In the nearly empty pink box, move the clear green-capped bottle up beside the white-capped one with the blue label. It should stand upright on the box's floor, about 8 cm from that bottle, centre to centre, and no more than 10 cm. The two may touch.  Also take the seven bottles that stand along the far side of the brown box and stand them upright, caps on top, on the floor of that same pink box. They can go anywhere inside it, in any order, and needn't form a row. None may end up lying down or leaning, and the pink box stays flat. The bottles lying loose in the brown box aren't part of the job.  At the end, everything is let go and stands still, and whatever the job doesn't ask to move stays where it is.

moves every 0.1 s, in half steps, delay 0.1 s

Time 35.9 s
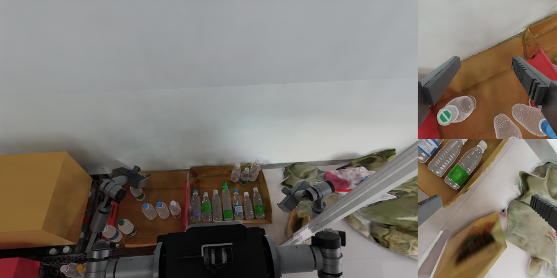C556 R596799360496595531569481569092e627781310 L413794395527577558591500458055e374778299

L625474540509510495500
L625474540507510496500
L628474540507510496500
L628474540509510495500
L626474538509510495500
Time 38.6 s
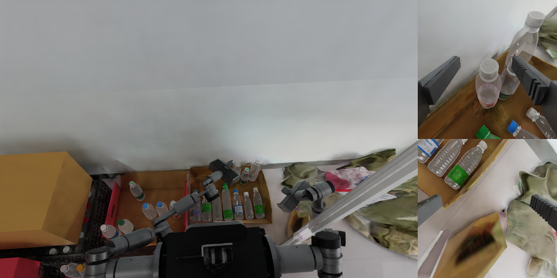C556 R596799360496595531569481569092e627781310 L538809416555556562574500433055e442768318

L496472495505516493500
L492506488509530489500
L501554504506518492500
L523582523
L527566519
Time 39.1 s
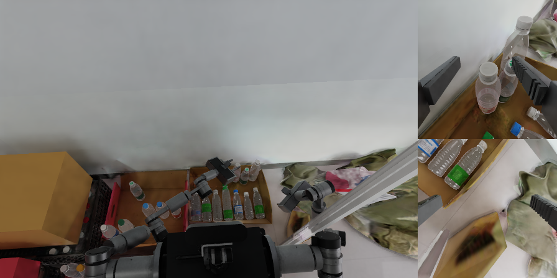C556 R596799360496595531569481569092e627781310 L538812416566550556565500424055e437768322

L522538513
L514524509
L509516508
L507506505500500500460
L504498502500500500460
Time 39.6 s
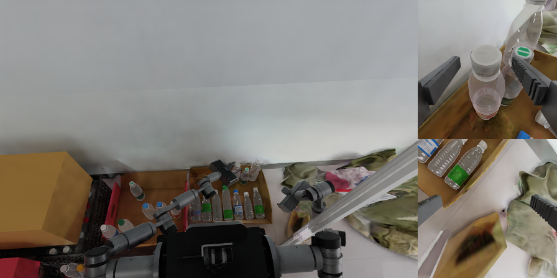C556 R596799360496595531569481569092e627781310 L542822419566550556564500423050e446759324

L501498502500500500460
L500500500500500500469
L500498500500500500473
L500500500500500500473
L500500500500500500473
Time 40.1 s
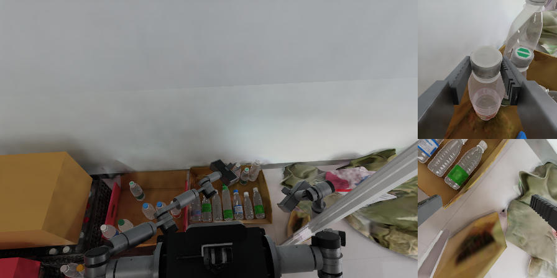C556 R596799360496595531569481569092e627781310 L543822419566550556564500423028e447758324

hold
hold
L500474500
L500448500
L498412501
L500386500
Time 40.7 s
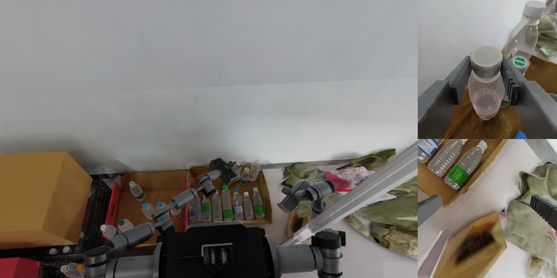C556 R596799360496595531569481569092e627781310 L542815419566551556565500424028e443761324

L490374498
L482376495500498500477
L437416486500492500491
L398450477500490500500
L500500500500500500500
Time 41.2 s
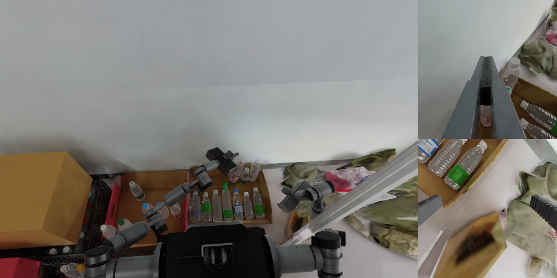C556 R596799360496595531569481569092e627781310 L535784417565549558567499426000e435764326

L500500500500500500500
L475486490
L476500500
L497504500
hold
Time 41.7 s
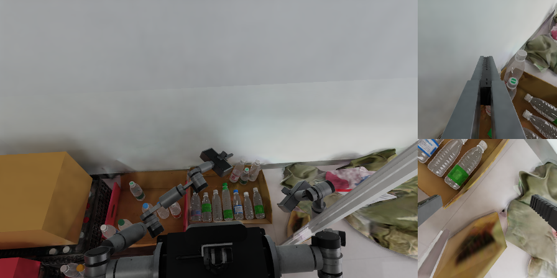C556 R596799360496595531569481569092e627781310 L530785417564550559568500427000e430767325

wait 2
L500500500500500500540
L500500500500500500540
L500500500500500500540
L500500500500500500533
L500500500500500500520
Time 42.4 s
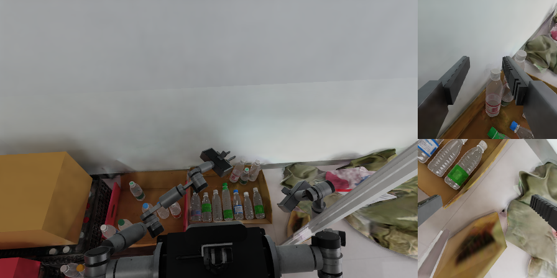C556 R596799360496595531569481569092e627781310 L530784417564550559568500427041e430767325

L500500500500500500507
hold
hold
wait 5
R500500500500500500460
R500500500500500500460
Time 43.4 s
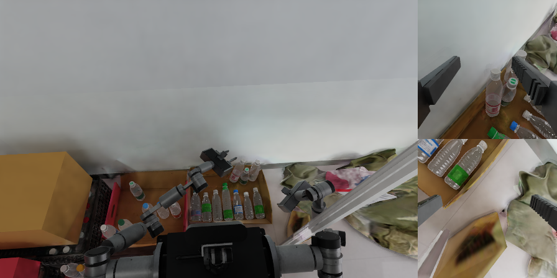C556 R596799360496595531569481569087e627781310 L530784417564550559568500427055e430767325

R500500500500500500462
R500500500500500500475
R500500500500500500488
R500500500500500500495
hold
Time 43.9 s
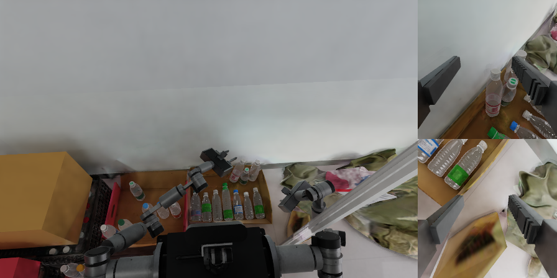C556 R596799360496595531569481569046e627781310 L530784417564550559568500427055e430767325

hold
hold
R498500504e500500500
R495500515503504503500e500500500
R488502529507508505500e502500499
R480504541511510506500e503500497
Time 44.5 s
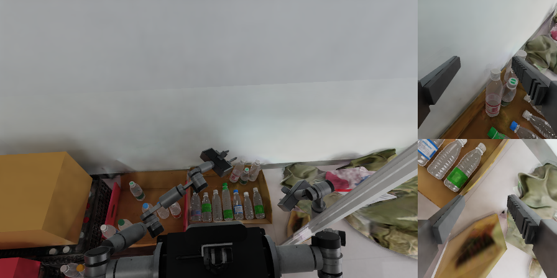C556 R595799362495595532571480568045e627781310 L530784417564550559568500427055e430767325

R474504555514512509500e506500498
R469504564515516514500e506500498
R467504571517518517500e506500498
R464504577520518517500e506500498
R459506581521520518500e507498499
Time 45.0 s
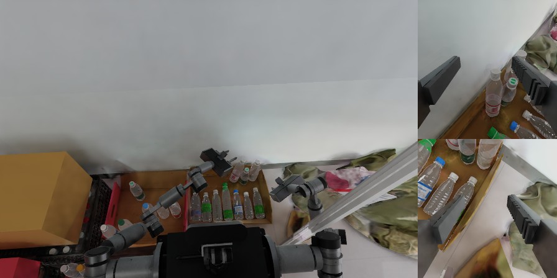C556 R585800381489587548583482552045e628781309 L530784417564550559568500427055e430767325

R456506583521520521500e507498499
R455506582520518523500e506498500
R454506578520518525500e507498499
R452504573521516527500e509498498
R453506568521514527500e510498496
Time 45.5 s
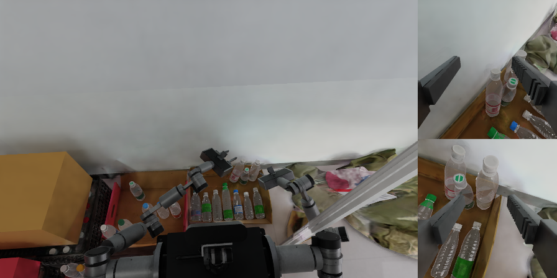C556 R574801400482574564594493535045e630781309 L530784417564550559568500427055e430767325

R453506562519512528500e509498498
R455506555517510528500e509498498
R457506545517508528500e508496501
R458506537515506527500e509496498
R461506529513502524500e507498499
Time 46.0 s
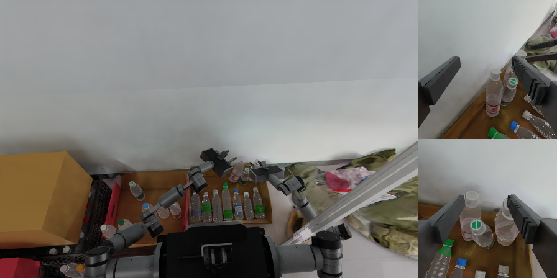C556 R562803415472556578596513525045e632780308 L530784417564550559568500427055e430767325

R463504522511500522500e507498499
R469506513508500522500e506498498
R474506510506500519500e506498498
R480506507505500514500e504498499
R484504503505498509500e504498499
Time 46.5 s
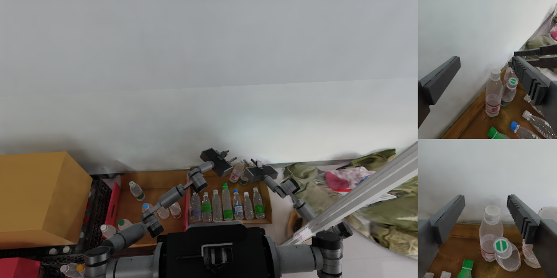C556 R554804419463543582592530525045e634780307 L530784417564550559568500427055e430767325

R493502501502498506500e504498499
Re502500499
hold
hold
hold
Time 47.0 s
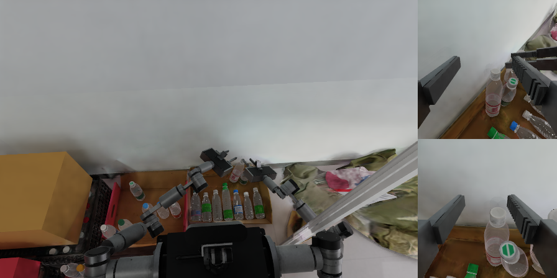C556 R552804420461540583591533527044e634779307 L530784417564550559568500427055e430767325

hold
R497526503
R497552508500498497500
R493570514
R491576521502498499500
R488556523
R487534525
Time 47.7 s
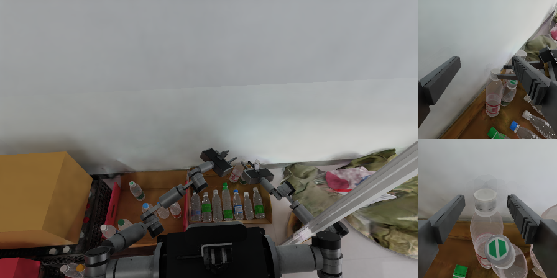C556 R552820424461541582591532527044e631781308 L530784417564550559568500427055e430767325

R487516522
R490512516
R495504510500498500460
R498500501500498500460
R500500500500500500466
